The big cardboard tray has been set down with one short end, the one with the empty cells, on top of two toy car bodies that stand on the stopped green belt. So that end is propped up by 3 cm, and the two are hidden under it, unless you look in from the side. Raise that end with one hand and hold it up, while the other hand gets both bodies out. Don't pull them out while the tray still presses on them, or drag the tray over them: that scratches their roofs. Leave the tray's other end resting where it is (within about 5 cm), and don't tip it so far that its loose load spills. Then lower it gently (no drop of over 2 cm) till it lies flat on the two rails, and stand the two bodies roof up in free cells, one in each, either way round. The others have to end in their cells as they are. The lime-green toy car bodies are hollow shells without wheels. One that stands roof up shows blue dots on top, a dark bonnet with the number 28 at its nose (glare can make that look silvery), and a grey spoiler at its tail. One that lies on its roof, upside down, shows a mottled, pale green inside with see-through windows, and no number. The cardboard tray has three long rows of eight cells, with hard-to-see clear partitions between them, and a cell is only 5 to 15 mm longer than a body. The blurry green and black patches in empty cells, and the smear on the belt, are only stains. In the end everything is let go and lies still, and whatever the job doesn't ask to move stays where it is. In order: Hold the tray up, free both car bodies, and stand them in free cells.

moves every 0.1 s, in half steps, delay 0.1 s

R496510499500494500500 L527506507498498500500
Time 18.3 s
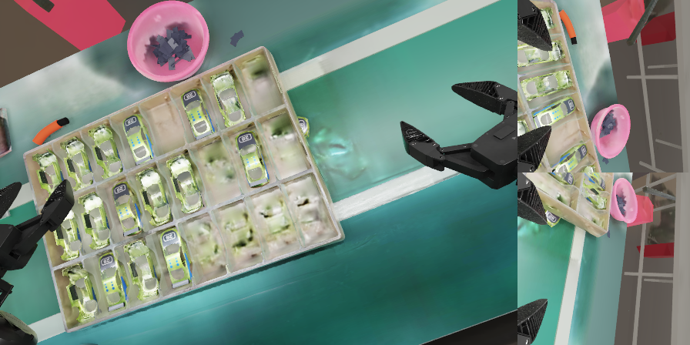C581 R550626292453558567583501556093e577617177 L389630265500559581600496503092e432621158

R490518498500488500500 L554510514498496500500
R489532496498484500500 L597516524497496495490
R486536497498482498500e540486493 L619522528495494495490
R485544495496478497500e551482497 L638520536497496495484
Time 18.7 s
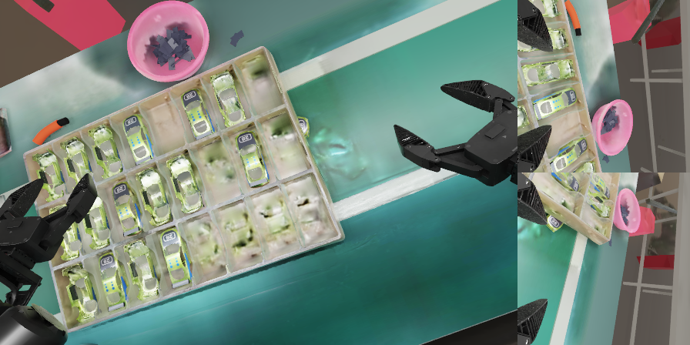C581 R547630292447557562576501564093e579617176 L400633268496561579600496509089e439622160

R487548495497474495500 L642522534497494495488
R483552495496474497500 L643524532495494493486
R479552494498474500500 L639522530492492497490
R477552492496474497500e544482516 L649526529491490496487
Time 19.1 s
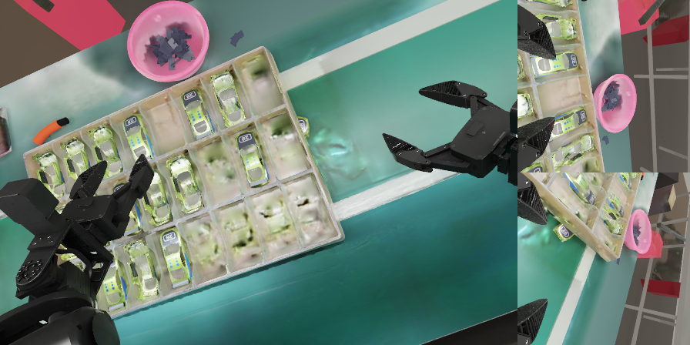C581 R543639292437559551563499578093e587614177 L424637275494563578599493513072e448623162

R477552490496474497500e546482525 L669528531489488496490
R477550490499472496500 L689528535489486494486
R476554487496472497500 L707532534487484492490e499496536
R474550489496472497500 L714542529485482491487e499494549
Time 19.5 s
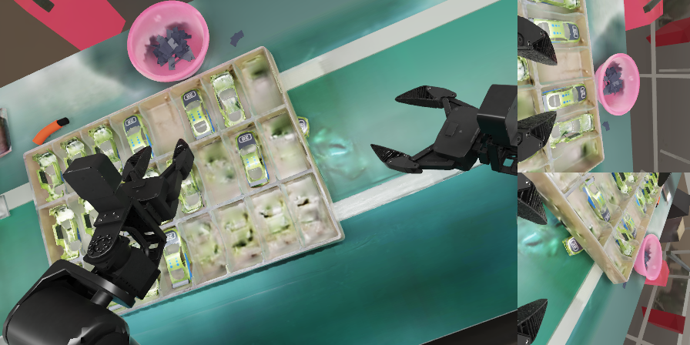C581 R538649290430560537546499589093e594611182 L444640282491564576598493518058e449622164

R472548489496474497500 L715552523481484490491e500490565
R472544489497474495500 L702560519481488492488e500486577
R472544489499474496500 L671552521488496498492
R475538491498478498500 L628542524495502503494
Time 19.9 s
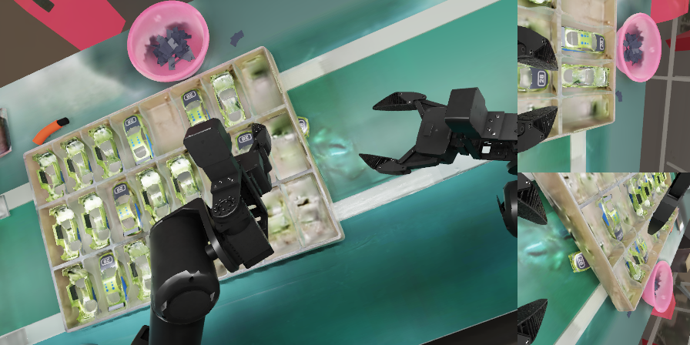C581 R532658288425563522528499596093e597610189 L479647288486570570595489530045e449620175

R479536490496480497500 L611540525e487470583
R483526495498484498500 L582534519
R487520495500488498500 L558528515
R492510497500494498500 L531514508
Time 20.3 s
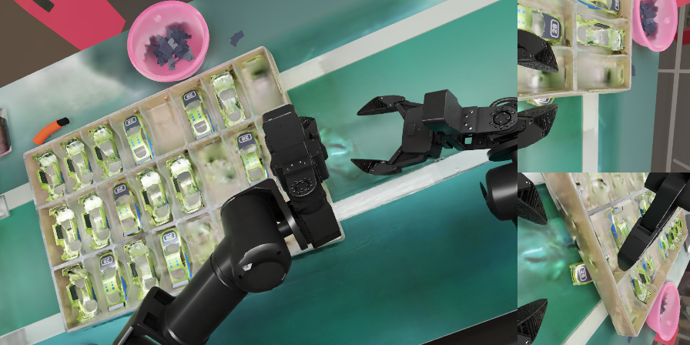C581 R528664286424564512515500599093e598610195 L500655292487572569595489530041e448616189

R498504500 L508502503
hold
hold
hold
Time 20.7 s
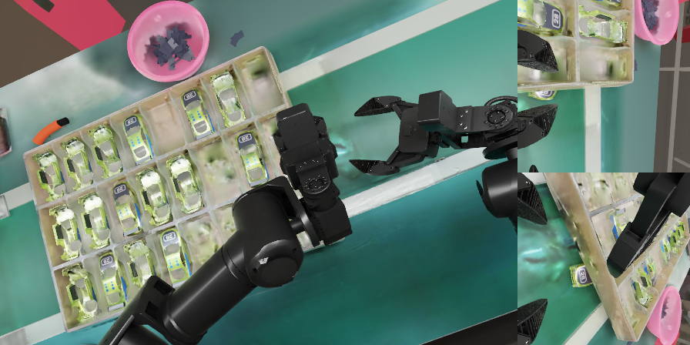C581 R527665286424564511514500599093e597610196 L502656293487571569595490529041e447614193

hold
L501518504500500498500
L502536509499500496500
L501550504498502498490
L502554500500502498490
L498550498498500500484
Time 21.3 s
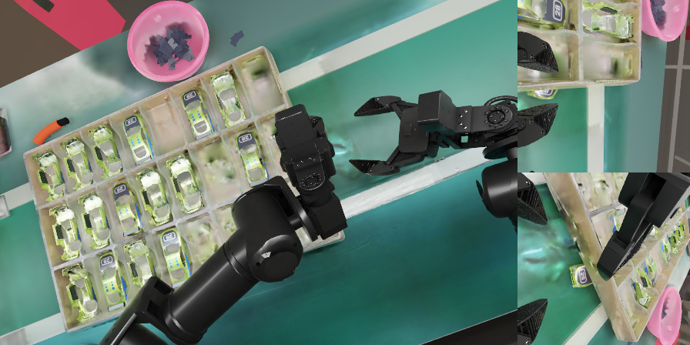C581 R527665286424564511514500599093e597610196 L503662295489571569595488528037e447614193

L499546496498500502488e495496507
L502522498500500500470e492494509
L500508500500502502475
L500500502500500500485
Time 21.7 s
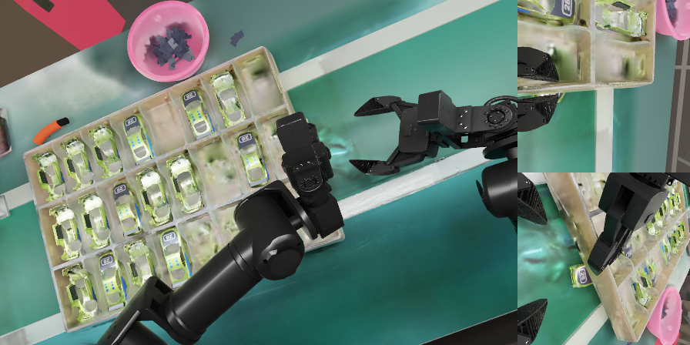C581 R527665286424564511514500599093e597610196 L503669294489572569595488528012e446614193

L500500502500500500493
L500500500500500500493
L500500500500500500493
L500492500
L500484500502500498493
L498466502503500494493
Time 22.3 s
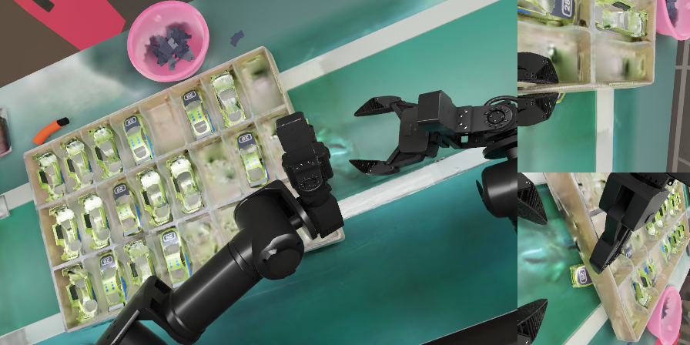C581 R527665286424564511514500599093e597610196 L503669294489572568595488528008e446614193

L495448503504500491493
L491432504506500489493e462494505
L491422504508500489493e460492507
L487416506508500489493
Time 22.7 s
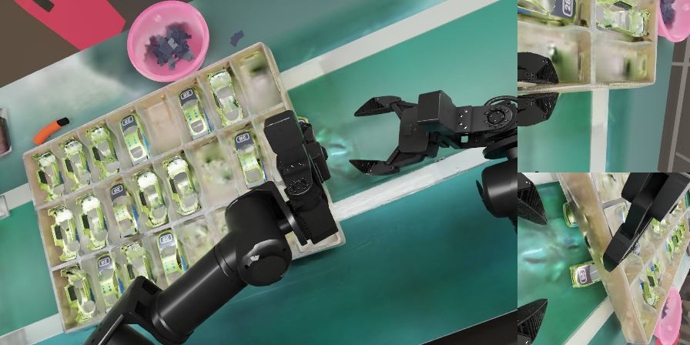C581 R527665286424564511514500599093e597610196 L502661293494572569594482528008e441613193

L485414503508500487493
L485414505508498487493
L483418503508498489493
L485426503508500489493
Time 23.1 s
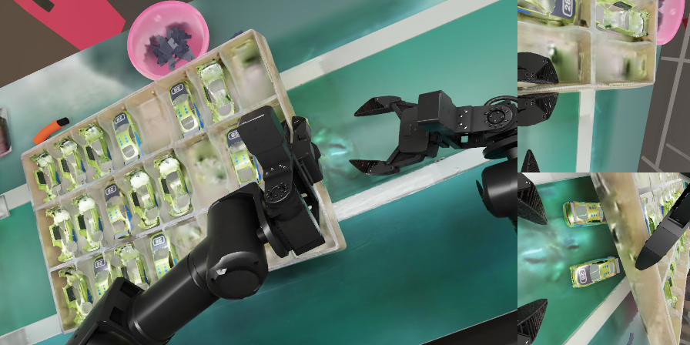C581 R527665286424564511514500599093e597610196 L499647292499570571593474527008e435613192

L485434503508500491493
L489448504507500493493
L491460504505500495493
L495474505e486490512
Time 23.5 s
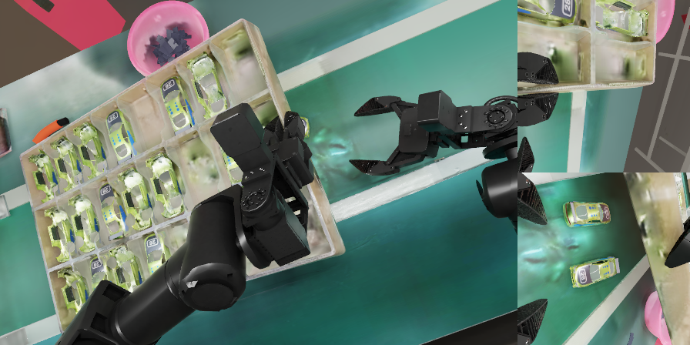C581 R527665286424564511514500599093e597610196 L497637291503568573591468526008e431612192

L497482506e490490512
L499486506
L499488504
L499488504
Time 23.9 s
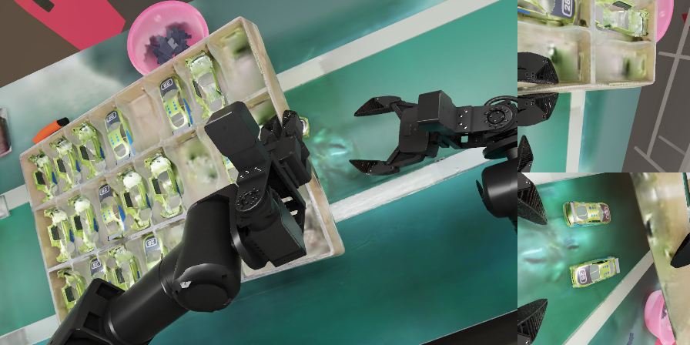C581 R527665286424564511514500599093e597610196 L497636291503568573591467526008e429611193

L499488504
L501488504
L501490504
L501492504
L502494502
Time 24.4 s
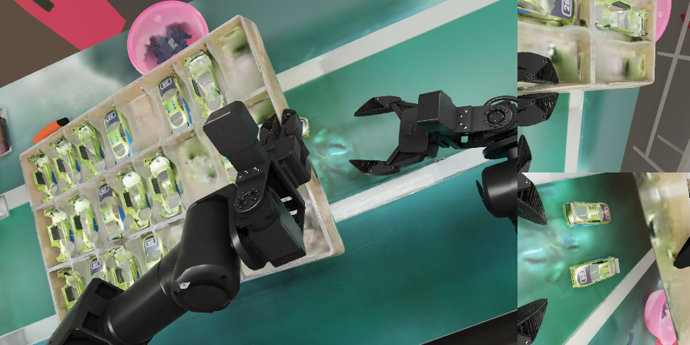C581 R527665286424564511514500599093e597610196 L496635292503568574591467526008e429611193

L502496500
hold
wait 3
R477506482499494504500
R456512463499488506500
